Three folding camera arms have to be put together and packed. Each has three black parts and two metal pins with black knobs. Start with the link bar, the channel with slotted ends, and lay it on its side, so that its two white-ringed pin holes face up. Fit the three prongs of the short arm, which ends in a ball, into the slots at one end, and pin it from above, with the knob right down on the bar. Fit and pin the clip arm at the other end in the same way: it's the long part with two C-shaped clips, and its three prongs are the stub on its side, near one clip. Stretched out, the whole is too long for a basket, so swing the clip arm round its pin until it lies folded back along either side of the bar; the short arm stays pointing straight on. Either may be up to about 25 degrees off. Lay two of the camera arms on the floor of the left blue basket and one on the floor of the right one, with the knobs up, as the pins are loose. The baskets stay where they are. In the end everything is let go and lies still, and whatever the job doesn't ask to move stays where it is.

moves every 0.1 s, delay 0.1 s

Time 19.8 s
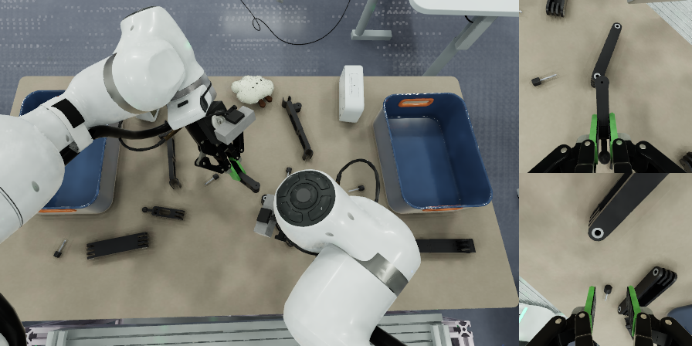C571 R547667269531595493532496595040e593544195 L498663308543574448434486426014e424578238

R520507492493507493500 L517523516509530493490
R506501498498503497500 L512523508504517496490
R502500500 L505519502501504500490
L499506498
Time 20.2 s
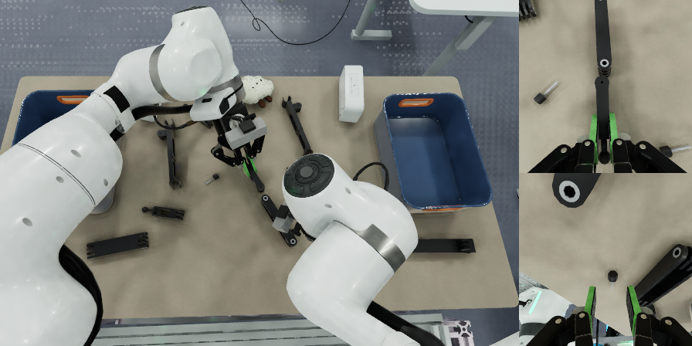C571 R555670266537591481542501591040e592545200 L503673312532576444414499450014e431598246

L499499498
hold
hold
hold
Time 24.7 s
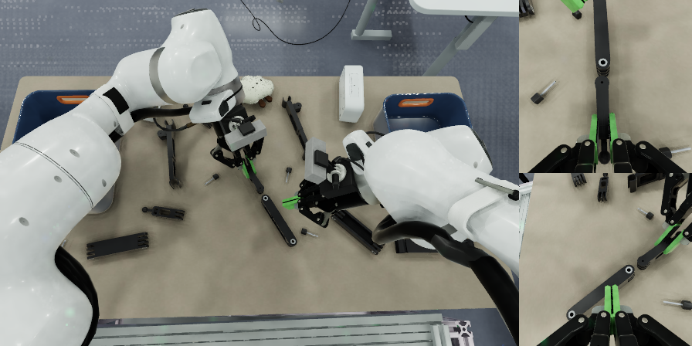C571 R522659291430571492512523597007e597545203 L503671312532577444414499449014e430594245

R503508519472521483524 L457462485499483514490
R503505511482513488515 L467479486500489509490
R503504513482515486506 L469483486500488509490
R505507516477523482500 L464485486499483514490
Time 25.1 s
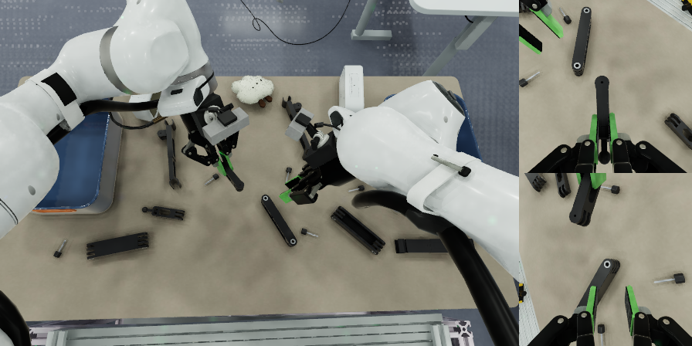C571 R522662297442580484543547577036e593550213 L490657308530580449425486435014e423574235

R505509522474526477500 L445471481501479516490
R503509523475527477500 L442464478501479516490
R506508522478527475500 L450475480501480515490
R505507521480527475500 L455481484501481514490
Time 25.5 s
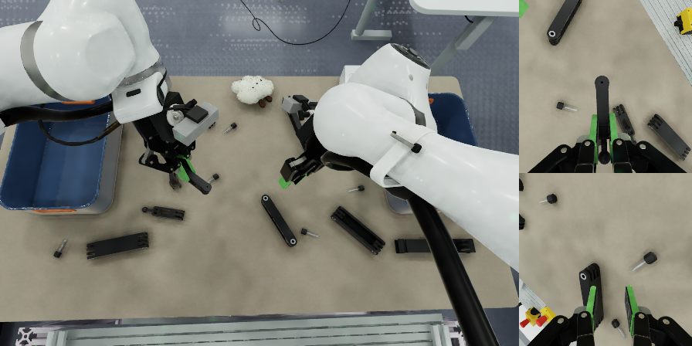C571 R524666305461588473581547535036e588557224 L469646301525586456453471417014e417558222

R504507521482528474500 L468485488501486509490
R505508522483528473500 L480489490501492505490
R505506520487524475500 L494500496500497503490
R503504517490521477500 L499503499
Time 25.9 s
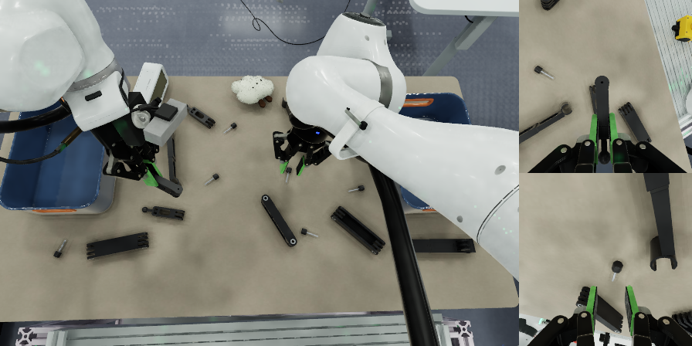C571 R525669313481591463598516488036e581569234 L458640296523589460472467410014e413551212

R503501510495512487500
R501499504499502496500
R502499500
hold
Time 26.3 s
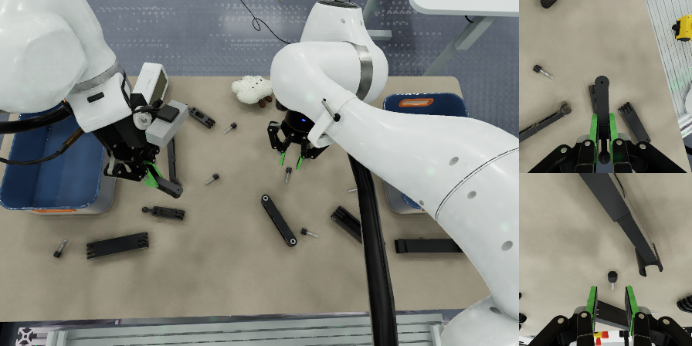C571 R526670317489591459597500474036e577578240 L458640296522589460472467410014e414551212

hold
hold
hold
hold
hold
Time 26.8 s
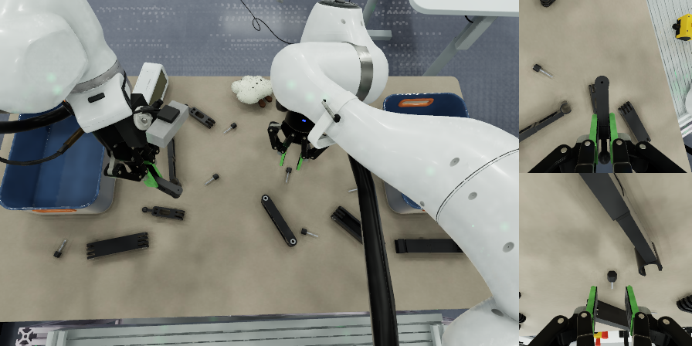C571 R526670317489591459597500474036e577577239 L458640296522589460472467410014e414551212

R500509496
R499517493500498500500
R499519494
R499514498
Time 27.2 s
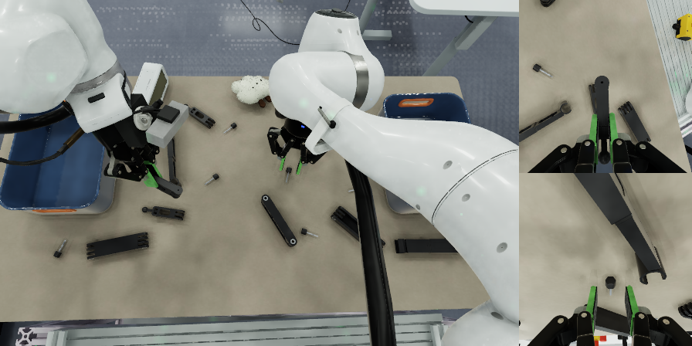C571 R526674315490591459597499475036e576577239 L458640296522589460472467410014e414551212

R500506501500500500464
R500503500500500500464
R500501501500500500466
R500500500500500500476
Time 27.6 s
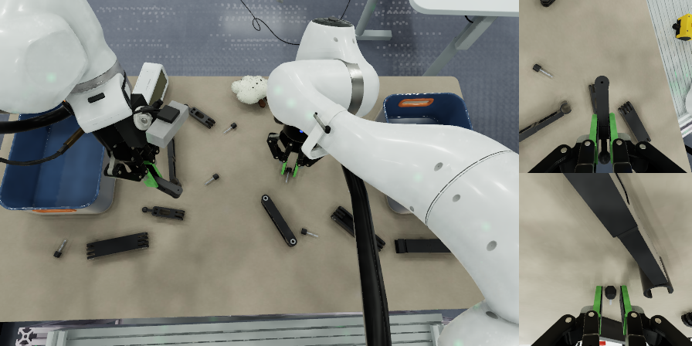C571 R526677315491591459597499475019e576577239 L458640296522589460472467410014e414551212

R498488499501497504486
R497476498502494507488
R494474490509486518488 L507504503500503497490
R491483483516477527488 L515509506500507495490
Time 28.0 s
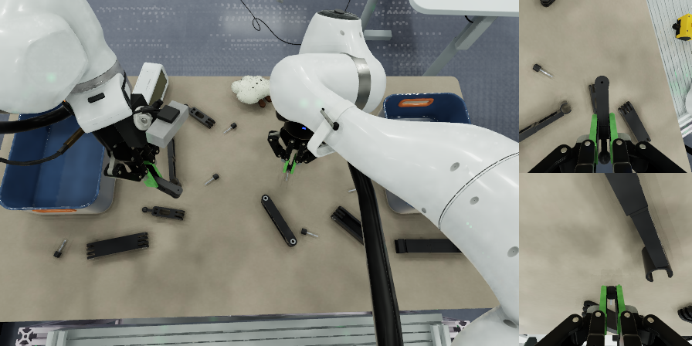C571 R524671314486591462598508484012e578573236 L458640296522589460471467410014e414552213

R490493477522476527490 L533520513499514490490
R490492478525476524490 L545527518499519487490
R487490480528476521490 L553532521499521485490
R488491480529476519490 L552531522499521484490
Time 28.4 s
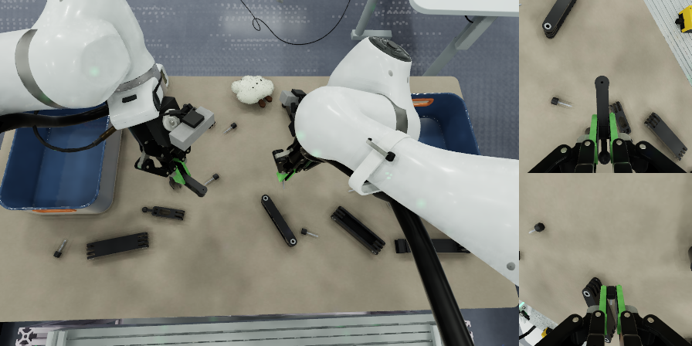C571 R520665307462591481586542529012e587556222 L472650301526586456447474419014e418560223

R488491483528476519490 L552528521500521483490
R489492488524478518490 L552529522500521483490
R495495495515485512490 L531516513500512490490
R496495496514486513490 L526519511499509492490
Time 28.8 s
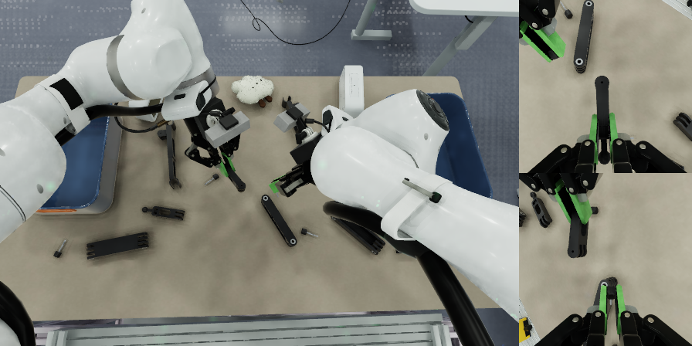C571 R516662301443582497559543569012e592549210 L493663310531580448422490438014e425579239

R495495498510489510490 L512508504500506495490
R495493496514485515490 L525522507500509492490
R495493496518481517490 L518523504501507494490
R495493497514487516490 L509514502500503498490
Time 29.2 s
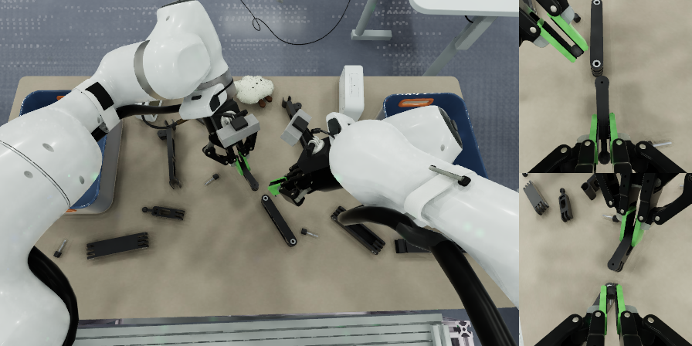C571 R514660299430572498535536587012e594548209 L501670312533577445415499447014e428591245

R498494498515487516490 L500508498
R493492496522483520490 L499501499
R493493496526483524490 L500505497
R498505498519490516490 L501502499
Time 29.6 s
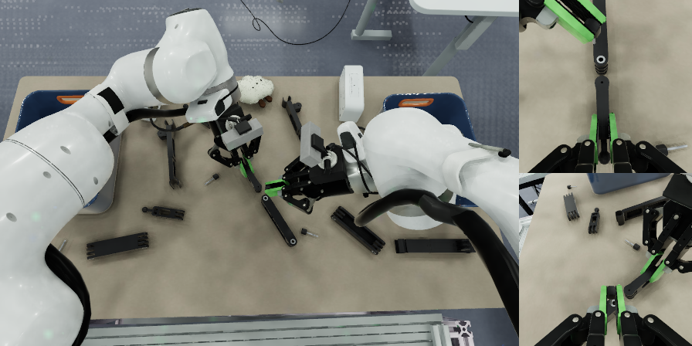C571 R512657297414551497506516599012e596548211 L502673312533577445414499448014e429595246

R496511498511496509490
R495508499505499502490
R498501501
R499497503
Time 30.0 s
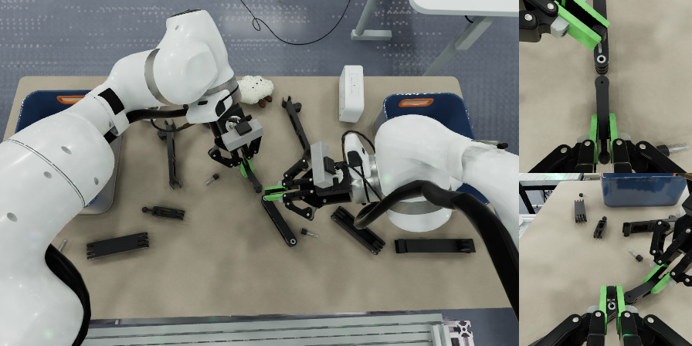C571 R512660296409542497498502600012e596550215 L502673312533577445414500448014e429595246

R499498501
hold
hold
R499500499 L501502498499499501490
R499501498 L502504496
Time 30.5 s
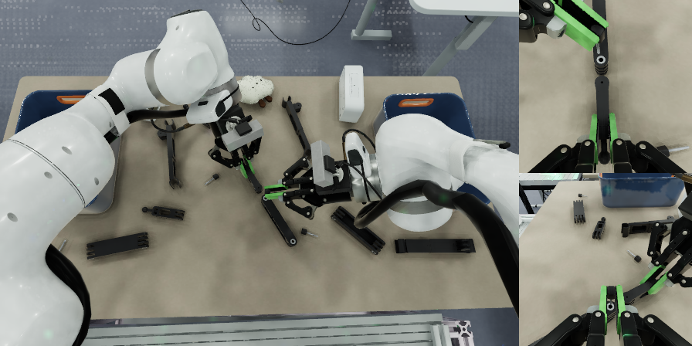C571 R511660296409542498498502600012e596550215 L502673312533577445414499448014e429595246

R500501498 L503504495
L503502496
L502499496
L502499497
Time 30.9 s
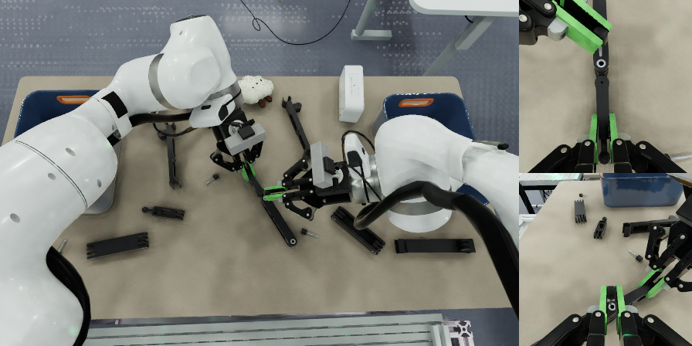C571 R511660296409542497498502600012e596550215 L503674310532576444415498448014e429594245

L502501497
L502502498
L502501498
L502500498
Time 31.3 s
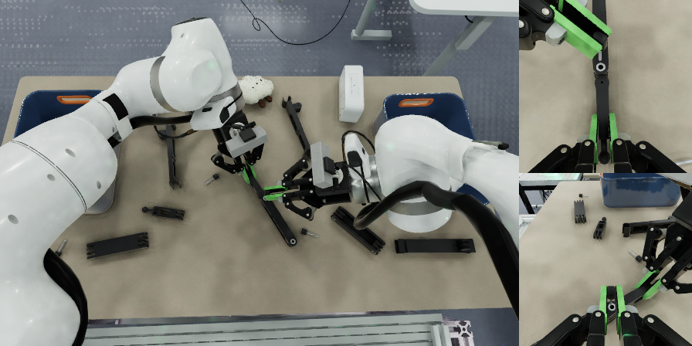C571 R511660296409541497498502600012e596550215 L503675309532576444415498448014e429593245

L503500497
L503500496
L504500494
L504500493
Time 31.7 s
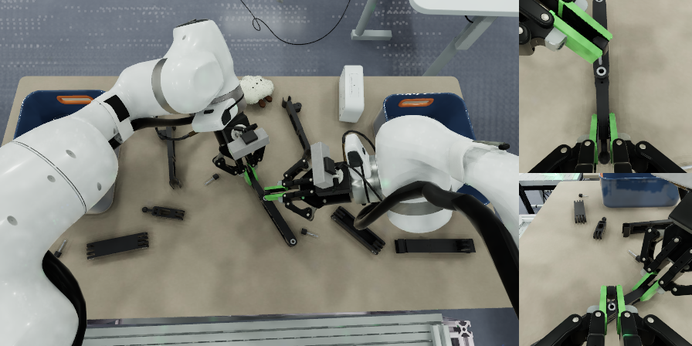C571 R511660296409541498498502600012e596550215 L504675308532576444415498448014e430591244

L505500493
L505500493
L503500496
hold
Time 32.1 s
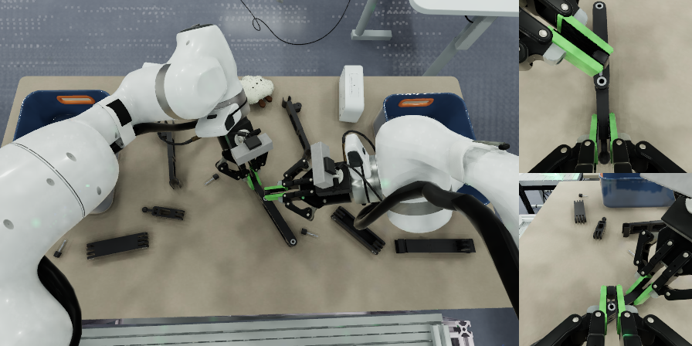C571 R511660296409541498498502600012e596550215 L506675305532576444415498448014e430589243

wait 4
R500503500
R499506500
R499509500
R499509501
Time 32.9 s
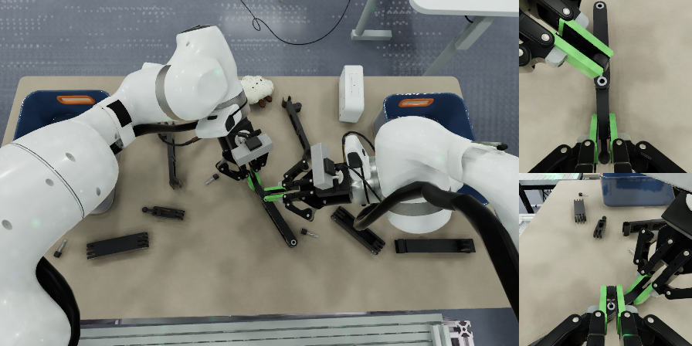C571 R512661296409541498498502600012e596550215 L506675305533576444415498448014e430588243

R499506501
R499504501
R499505501
R499507500
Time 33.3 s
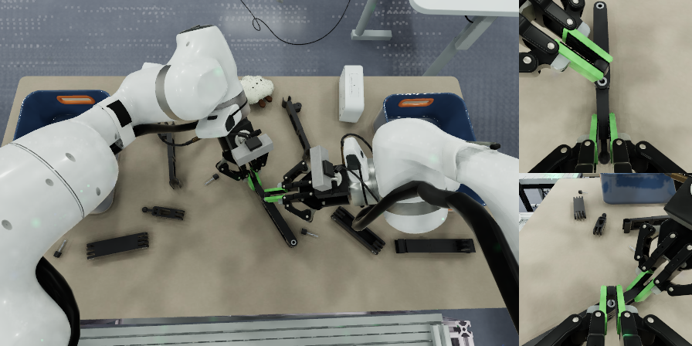C571 R512663296409541498498502600012e596551217 L506675305533576444415498448014e430588243

R499510500
R498508501
R499505501
R498502501
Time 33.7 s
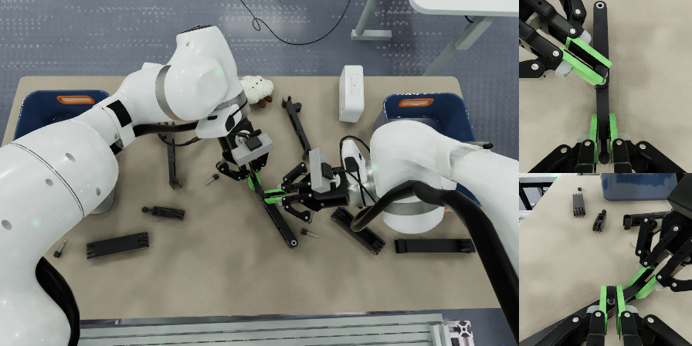C571 R512666296409541498498502600012e596552218 L506675305533576444415498448014e430588243

hold
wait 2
R499504500
R500507500
R500506501
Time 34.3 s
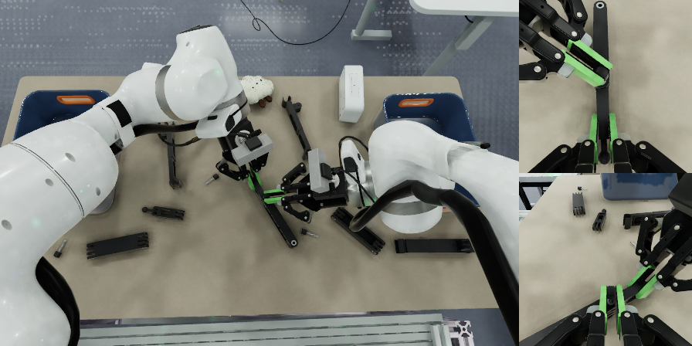C571 R511667295409541498498502600012e596552219 L506675305533576444415498448014e430588243

R500502501
R501500501500500500516
R502500500500500500516
R503499500500500500516
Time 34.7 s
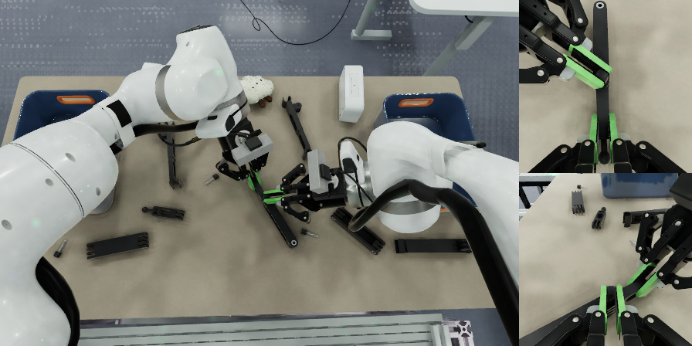C571 R511668296409541498498502600016e595553220 L506675305533576444415498448014e430588243

R504497499500500500507
R503497499 L500501500499500500514
R502498499 L500501500499500500513
L500499500499500500513
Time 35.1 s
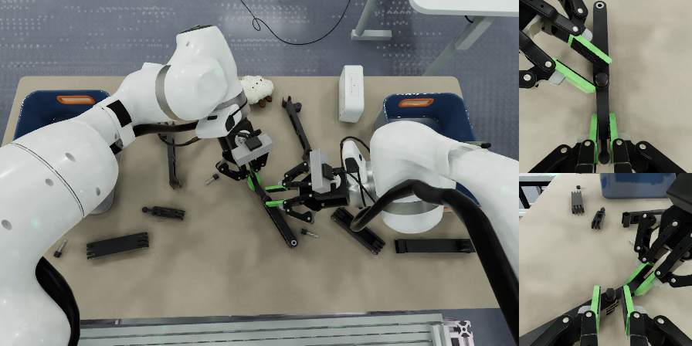C571 R512667296409541498499501600028e596552219 L506675305533576444415498448017e430588243

L500496500500500500506
L498480502500499501500
L496467504500498502500
L481470500502486514500
